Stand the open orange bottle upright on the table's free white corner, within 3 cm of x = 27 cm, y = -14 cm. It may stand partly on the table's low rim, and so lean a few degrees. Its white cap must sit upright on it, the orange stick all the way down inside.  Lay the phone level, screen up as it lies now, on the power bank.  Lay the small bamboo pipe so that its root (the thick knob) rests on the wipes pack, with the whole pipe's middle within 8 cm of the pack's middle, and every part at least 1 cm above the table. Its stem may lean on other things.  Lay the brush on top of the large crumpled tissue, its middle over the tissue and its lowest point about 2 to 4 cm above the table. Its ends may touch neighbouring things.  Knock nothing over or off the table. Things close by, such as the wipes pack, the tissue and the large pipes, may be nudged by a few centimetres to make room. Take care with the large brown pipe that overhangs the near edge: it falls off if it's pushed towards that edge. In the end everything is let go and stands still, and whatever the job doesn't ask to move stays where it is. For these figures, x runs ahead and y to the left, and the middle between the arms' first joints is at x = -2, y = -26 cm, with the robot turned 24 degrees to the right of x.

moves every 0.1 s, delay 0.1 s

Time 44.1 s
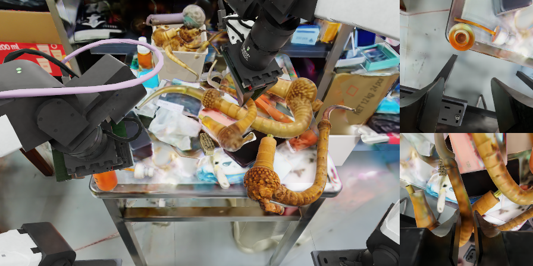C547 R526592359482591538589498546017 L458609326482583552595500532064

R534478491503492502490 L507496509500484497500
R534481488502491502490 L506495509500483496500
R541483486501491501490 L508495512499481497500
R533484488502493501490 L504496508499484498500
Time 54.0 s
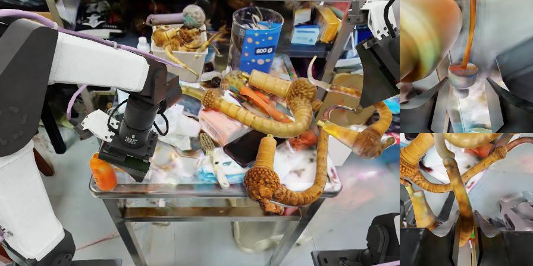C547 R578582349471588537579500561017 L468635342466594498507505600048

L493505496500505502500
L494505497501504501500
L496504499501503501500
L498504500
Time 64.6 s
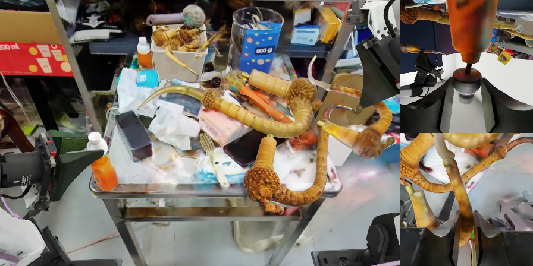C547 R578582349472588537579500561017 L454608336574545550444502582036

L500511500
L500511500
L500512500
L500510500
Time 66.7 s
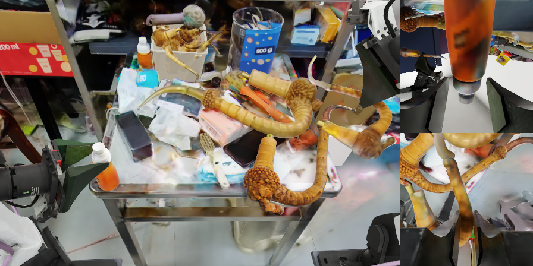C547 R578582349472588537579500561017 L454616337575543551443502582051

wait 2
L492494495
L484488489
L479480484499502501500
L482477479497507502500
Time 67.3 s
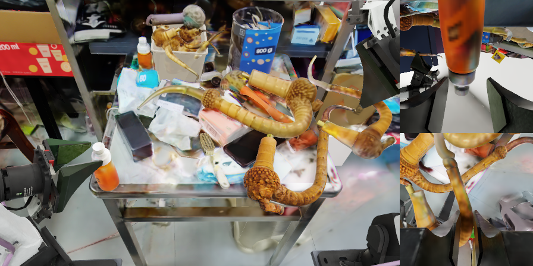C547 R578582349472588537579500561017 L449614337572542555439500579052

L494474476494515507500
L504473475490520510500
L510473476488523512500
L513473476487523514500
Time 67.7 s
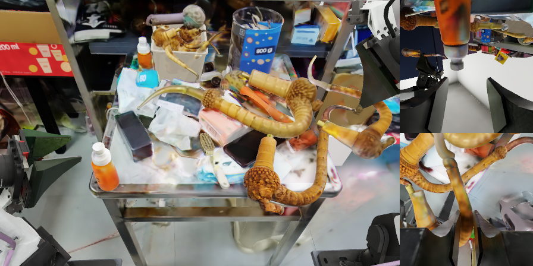C547 R578582349472588538579500561017 L443607334570550550444495583052

L516476477486524515500
L516478477486523515500
L516482479486522516500
L515485481487521517500
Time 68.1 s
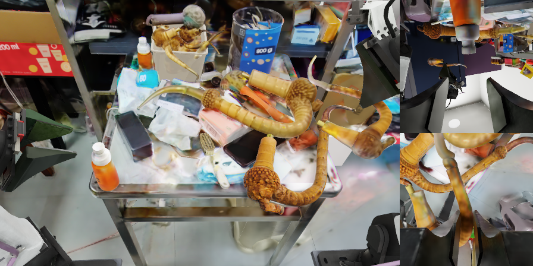C547 R578582349472588538579500561017 L445599331568565532464491593052

L517488484489520518500
L517490486490519518500
L518494488492518519500
L517497491493517520500
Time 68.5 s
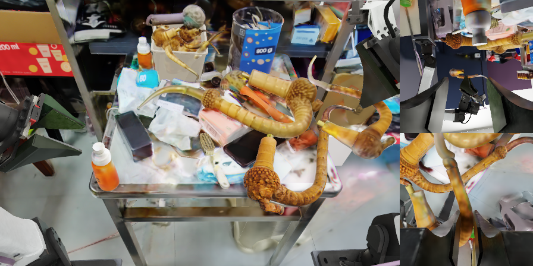C547 R578582349472588538579500561017 L451596330561578516487490599052

L516499494496517521500
L514500498498516522500
L513501502501516523500
L511502505503516524500
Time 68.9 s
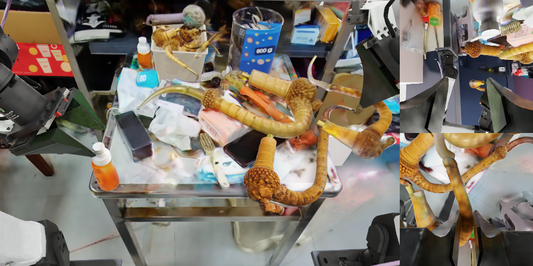C547 R578582349472588538579500561017 L459595328549587502509493599052

L510502509505515525500
L508502512506515525500
L508503514506515524500
L509505516506515524500
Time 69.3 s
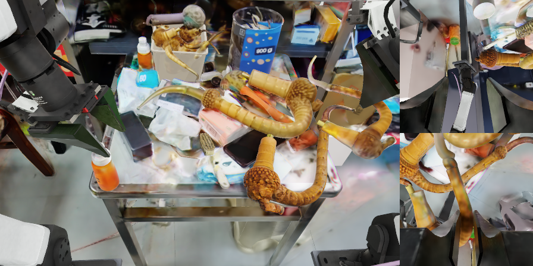C547 R578582349472588538579500561017 L466594328532595496530494595052

L511506516508516523500
L514506516510518522500
L518507516512519519500
L522509516513520517500
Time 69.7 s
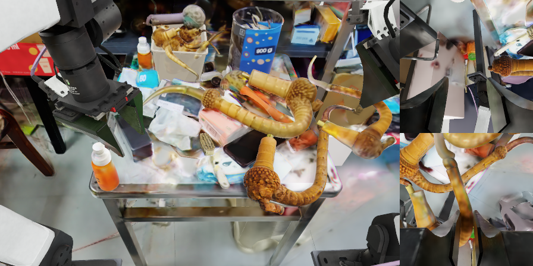C547 R578582349472588538579500561017 L473595329515599495550497587052

L528511516514521512500
L533513516515521508500
L537513516516522505500
L540514516517523503500
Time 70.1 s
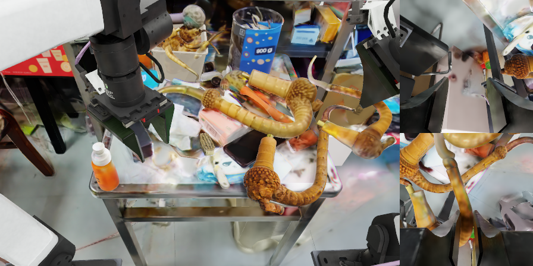C547 R578582349472588538579500561017 L483598328506600500569496572052

L541515516517524502500
L542517516517525501500
L543520516516525501500
L544522516516525501500
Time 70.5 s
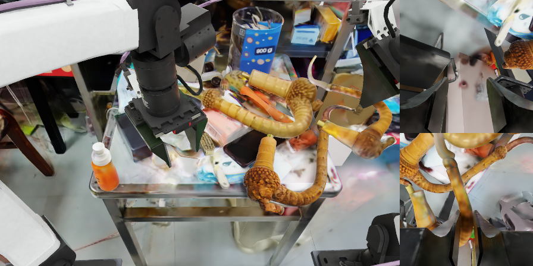C547 R578582349472588538579500561017 L496602328509599509583488554052

L531518516514519502500
L525518517513515502500
L522519518512512502500
L521526517510511503500
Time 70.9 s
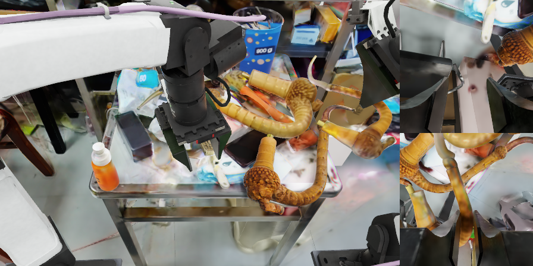C547 R578582349472588538579500561017 L505607329512598514591483539052

L521531517509509503500
L518531518508507503500
L516527518508505502500
L514523517508505502500
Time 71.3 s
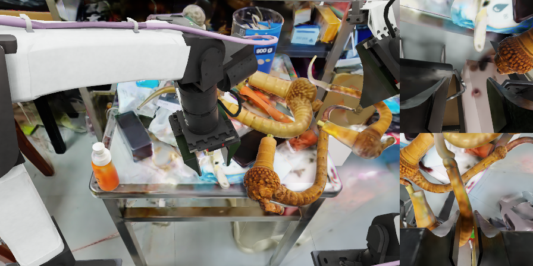C547 R578582349472588538579500561017 L509614331512598514593483533052

L510517514508504502500
L509516513508504502500
L507515511507504503500
L507517511507504503500
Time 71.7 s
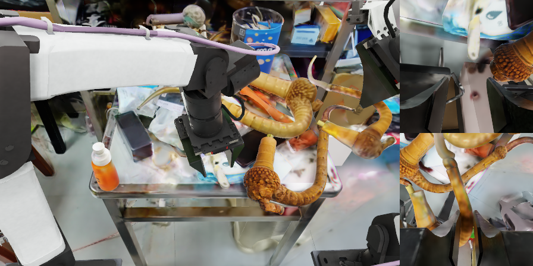C547 R578582349472588538579500561017 L512617333514598516593482533052

L507518511506504504500
L507517511506504504500
L507517511506504504500
L506514510507504503500
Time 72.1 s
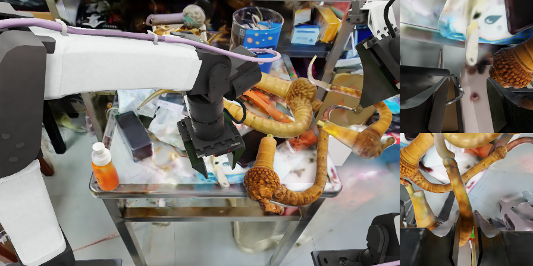C547 R578582349472588538579500561017 L513620334513598515593482533052

L505511509507504503500
L503509508507504503500
L503508508506503503500
L502508508506503504500
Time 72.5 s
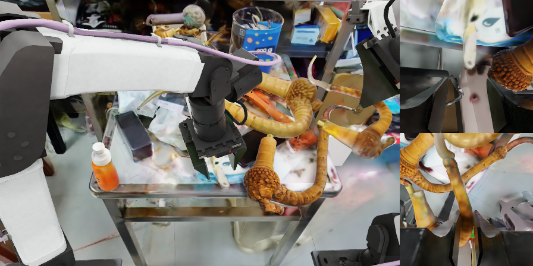C547 R578582349472588538579500561017 L514621334514598516593481532052

L502508508506503504500
L502507507505503503500
L501504506504502502500
L500502504503501501500
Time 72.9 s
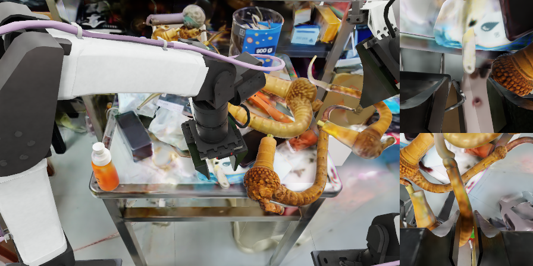C547 R578582349472588538579500561017 L514623335512597519594483530052

hold
hold
hold
hold
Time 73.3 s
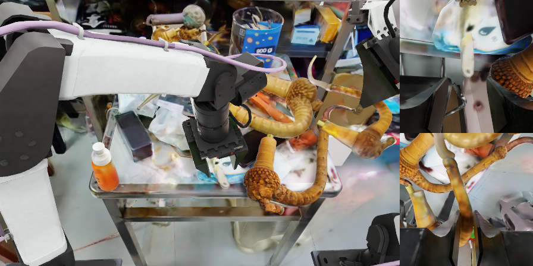C547 R578582349472588538579500561017 L514623336511597521594483528052

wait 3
L501504500499500500480
L502509501499501500480
L502514502499501500487
L503516503
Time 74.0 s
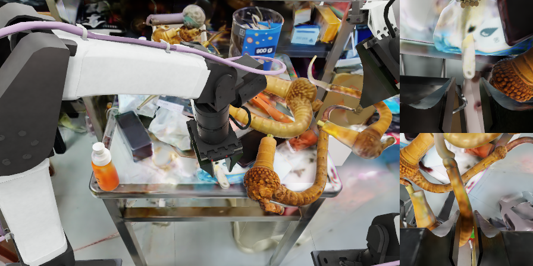C547 R578582349472588538579500561017 L514625336511597521595484528033

L504515504
L505513505
L504508505
L503507505500501498500
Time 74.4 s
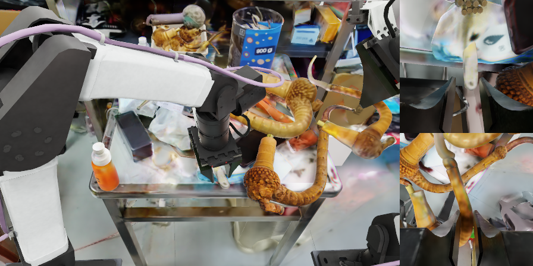C547 R578582349472588538579500561017 L514630337510597520595485528032

L503507505
L502507503
L502507503
L503507503
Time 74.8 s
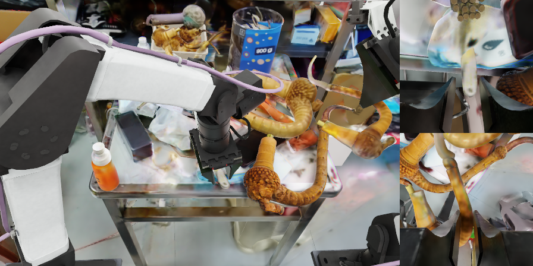C547 R578582349472588538579500561017 L515633337510597520595484526032

L503505503
L502506502
L502507503
L501505502
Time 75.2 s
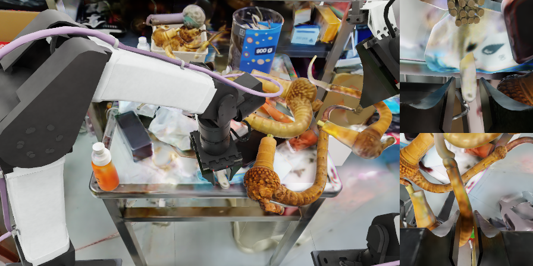C547 R578582349472588538579500561017 L515635338511597521595484526032

L501503502
hold
L501500501
L501500501
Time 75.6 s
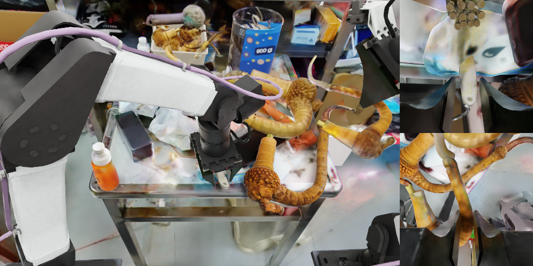C547 R578582349472588538579500561017 L515636338511597521595484526032

hold
hold
L501500501499500499468
L500500501499500499468
L500500501500500499483
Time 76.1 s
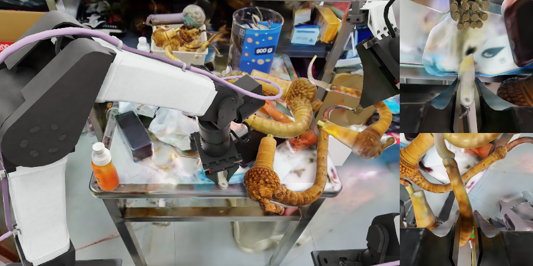C547 R578582349472588538579500561017 L516636338511597521595484526018

L500500501500500500483
L500500501500500500483
L500490501
L499480501
L498470502
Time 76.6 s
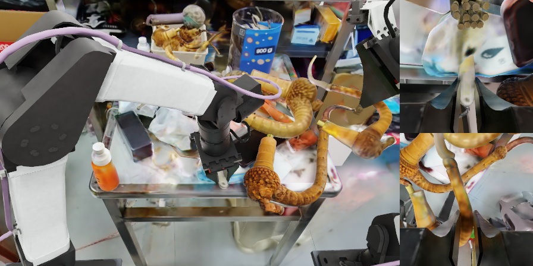C547 R578582349472588538579500561017 L516636338512597520595483526017

L497462503
L484463509504499500490
L471467512505499501490
L461472517507499501490
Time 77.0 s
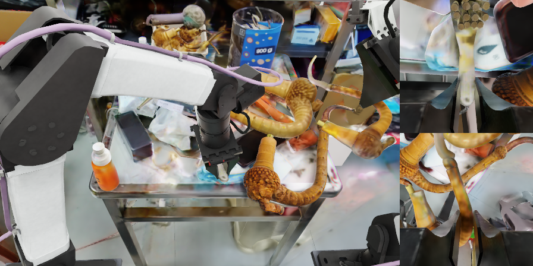C547 R578582349472588538579500561017 L515631340512597520595483526017

L454480518508500503490
L459488513507501504490
L462491516508501504490
L463490520510501503490
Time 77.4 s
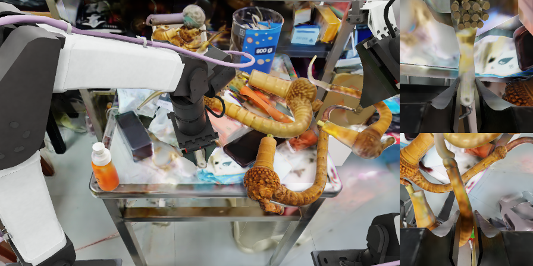C547 R578582349472588538579500561017 L502628345510597523595483528017

L470488519510501502490
L477488522510501501490
L485489522510502500490
L487493524509502500490
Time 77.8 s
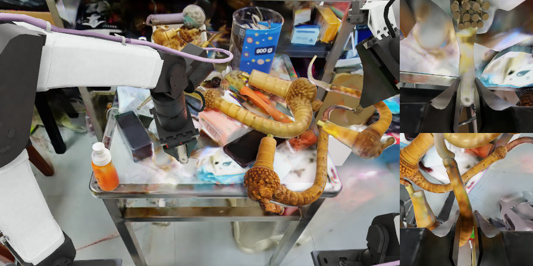C547 R578582349472588538579500561017 L493628349508596526595485528017

L488496525508501500490
L492498526507501500490
L494501525506501500490
L498502520504501500490
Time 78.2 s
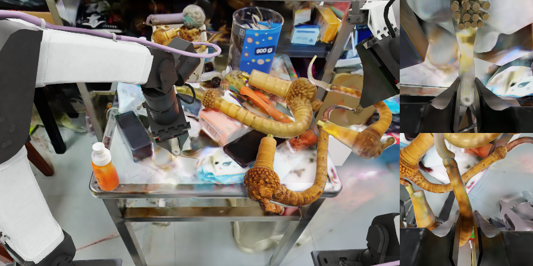C547 R578582349472588538579500561017 L488629355508595529595484527017

L500499519504501500490
L502495520505501499490
L503492519505501498490
L503492519505501498490
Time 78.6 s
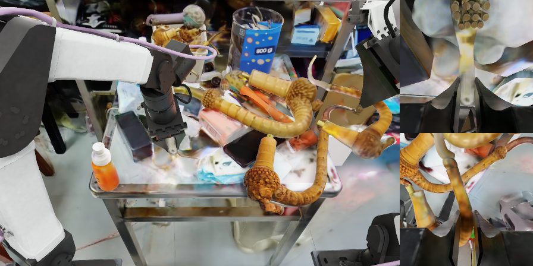C547 R578582349472588538579500561017 L487632358507595529595485527015

L503492517504501498489
L504491519504501498489
L505490518505500498489
L505491517505500498490
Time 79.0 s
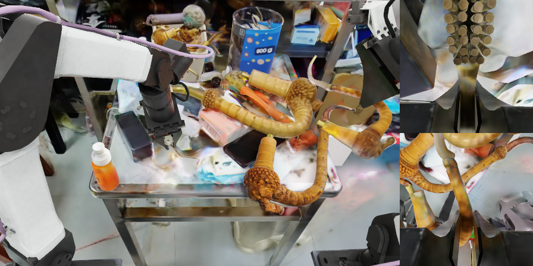C547 R578582349472588538579500561017 L485633361506596529595486526012

L505493516505500498490
L505493515504500498490
L506491514505500498490
L506489513505501498490
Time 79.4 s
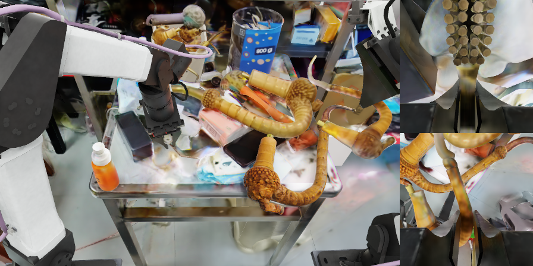C547 R578582349472588538579500561017 L485634362506596529595486527012

L507489512505501498490
L507489512505500498490
L507489512505500498490
L506490510504500498490
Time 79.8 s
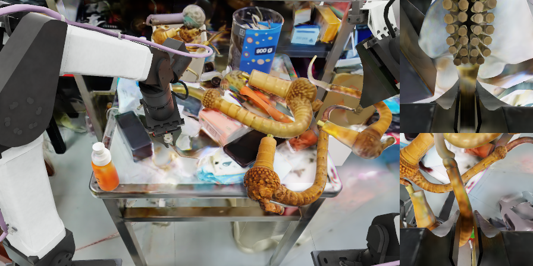C547 R578582349472588538579500561017 L485633363506595530595486526012

L504494506
L502497502
L501498501
L501498501
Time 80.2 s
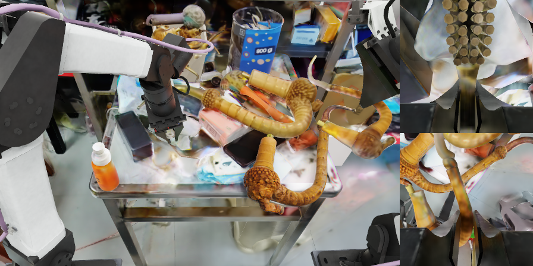C547 R578582349472588538579500561017 L486632365508594532595484526012

L501498501
L501498501
L501498501
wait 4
L500501500494500498490
L500502500488500496490
L498505501487500497490
L492510497487500499490
L490512489489501502490
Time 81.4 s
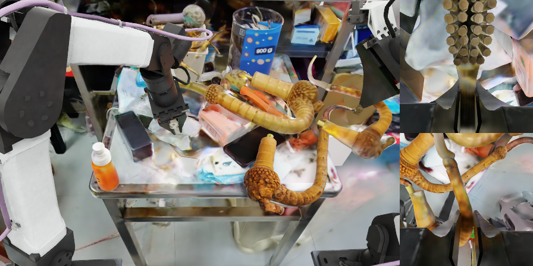C547 R578582349472588538579500561017 L489630370513594530594479526012

L490511490490501502490
L490510493491501502490
L491511493491500502490
L490512491490500502490
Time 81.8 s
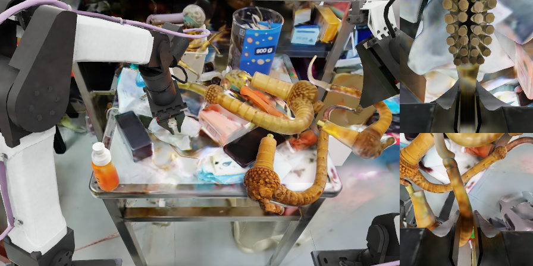C547 R578582349472588538579500561017 L488630371514595527594479527012

L491512490489500501490
L492512488489500501490
L492512487490500502490
L492513485490501502490
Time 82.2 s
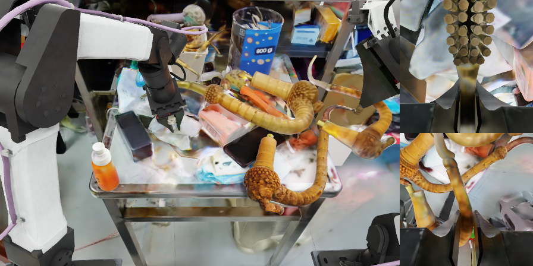C547 R578582349472588538579500561017 L488630372515596525594478527012

L492513485491501502490
L492513485491500502490
L492513485491500502490
L493513485491500503490
